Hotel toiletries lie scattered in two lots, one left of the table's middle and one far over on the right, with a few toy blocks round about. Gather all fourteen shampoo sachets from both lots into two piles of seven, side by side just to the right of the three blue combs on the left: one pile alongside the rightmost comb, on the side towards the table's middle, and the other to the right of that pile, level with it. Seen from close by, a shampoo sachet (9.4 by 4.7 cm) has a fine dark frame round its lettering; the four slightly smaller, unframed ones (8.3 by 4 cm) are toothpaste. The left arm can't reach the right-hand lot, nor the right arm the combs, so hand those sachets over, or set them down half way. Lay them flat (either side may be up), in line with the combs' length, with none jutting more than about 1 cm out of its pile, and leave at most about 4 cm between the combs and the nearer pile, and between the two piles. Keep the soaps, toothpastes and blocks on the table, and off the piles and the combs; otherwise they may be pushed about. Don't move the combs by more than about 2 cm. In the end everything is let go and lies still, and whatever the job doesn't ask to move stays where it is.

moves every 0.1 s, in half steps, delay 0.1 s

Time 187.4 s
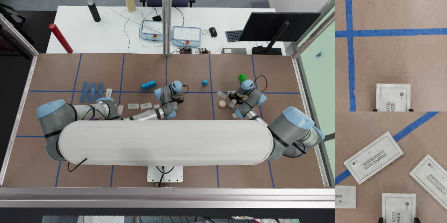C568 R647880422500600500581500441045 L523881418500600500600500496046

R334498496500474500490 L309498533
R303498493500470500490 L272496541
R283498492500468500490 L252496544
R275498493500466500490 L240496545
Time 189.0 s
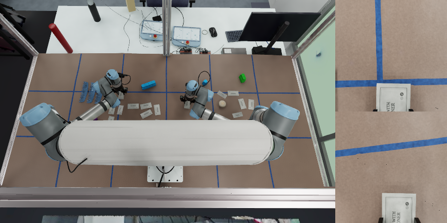C568 R548880419500600500599501488045 L407881439500600500600500496046

R355526493500484500490 L333522528
R396534493500490500490 L381528518
R436538495 L428532511
R464540496 L460534506
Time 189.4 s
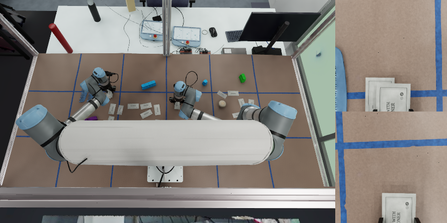C568 R530883419500600500600500495045 L385883443500600500600500496046

R480536497 L480530503
R490530498 L490526500
R494522498500500500514 L498518500500500500514
R496514500500500500513 L504512500500500500512
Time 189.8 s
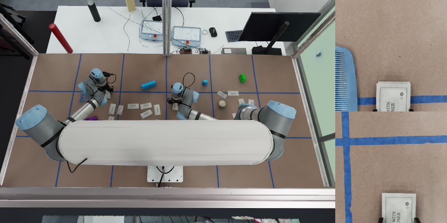C568 R527888418500600500600500496045 L380886444500600500600500496046

R496506500500500500513 L506508500500500500512
R496502500500500500513 L506504500500500500512
R496500498500498500510 L506502498500500500511
L506502498
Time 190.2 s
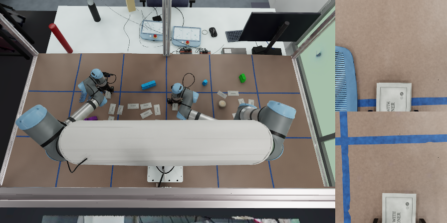C568 R526889418500600500600500496059 L380888444500600500600500496059

L506500498
L506500500
L504500500
hold
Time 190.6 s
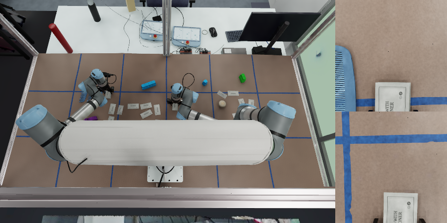C568 R526889418500600500600500497058 L381888444499600500600501496058

hold
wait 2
R500466502 L498478500
R500434502 L498456500
R514422505500508500500 L512450497
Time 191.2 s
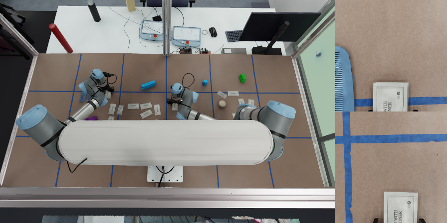C568 R526888418500600500600500497058 L382887444500600500600500496058

R531420511500514500500 L524448495
R583442520500534500500 L581462484
R632462530500550500500 L635476475
R676480542500566500500 L689488465
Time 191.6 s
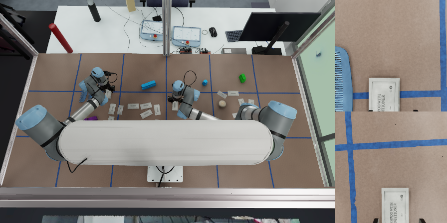C568 R529879419500600500600500491058 L385881443500600500600500496058

R709490548500576500500 L730494459
R727494553500582500500 L750496456
R737496555500584500500 L762498453
R741498554500586500500 L768498451
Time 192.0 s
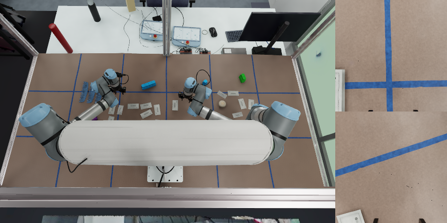C568 R552877424500600500593500463058 L411880439500600500600500496058

R743498554500586500500 L770500449
R745498554500586500500 L772500449500502498500
R745498554500586500500 L772500449
R745498554500586500500 L770500449
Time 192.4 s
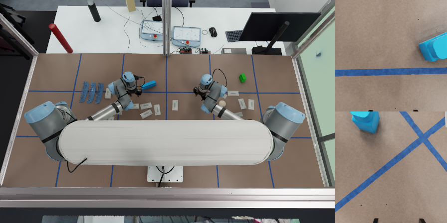C568 R580877431500600500574500433058 L443880433500600500600500496058

R745498554500586500500 L770500449
R747500554500588500500 L770500449
R747500552500588500500 L772500449
R747510552500586500500 L770504451
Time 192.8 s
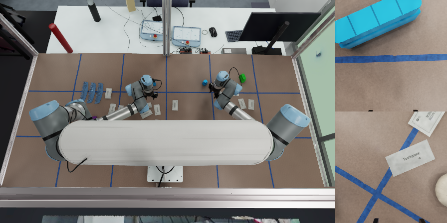C568 R609877437500600500546500411058 L476880428501600500600499495058

R747520552500586500500 L770508451
R727538547500572500500 L746524454
R706554542500560500500 L724536459
R656556531500542500500 L669542468
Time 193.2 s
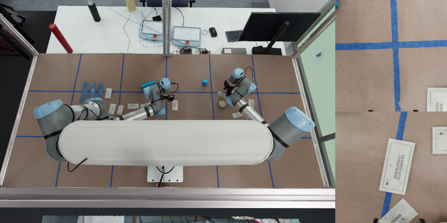C568 R637879444500600500513500401058 L508882422500600500600500495058

R613554521500526500500 L621544476
R573540513500514500500 L573534484
R542526508500508500500 L540524492
R522512505 L520514495
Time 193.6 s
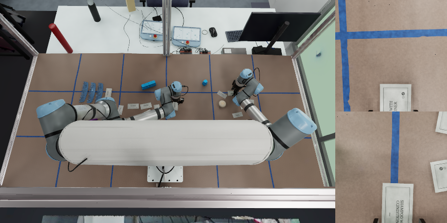C568 R652886447500600500500500400058 L524886419500600500600500495058

R512506503 L508508498
R508502502 L502504500
R506500502 L500500500
R504500502
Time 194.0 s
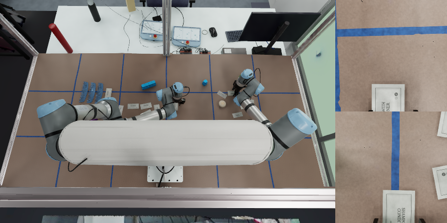C568 R654887447500600500499500400058 L527888418500600500600500495058

L496498500
L496498500
L496498500
L496498500
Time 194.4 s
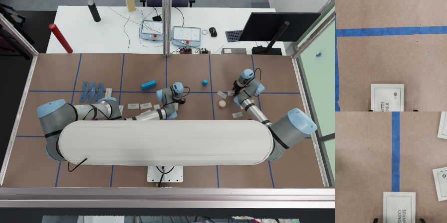C568 R654887447500600500498500400058 L527888418501600500600499495058

L494500500
L496500502
hold
hold
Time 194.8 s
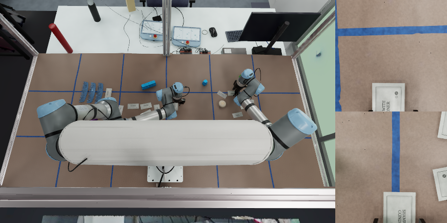C568 R654887447500600500498500400058 L526888418500600500600500495058

hold
hold
hold
hold
hold
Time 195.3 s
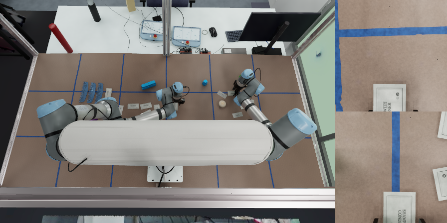C568 R654887447500600500498500400058 L526888418500600500600500495058

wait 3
R500508498 L498506494
R500514498 L492512490
R500516498 L490514490
R502514498 L490514490
R502510498 L492514490
R502506498 L494510492
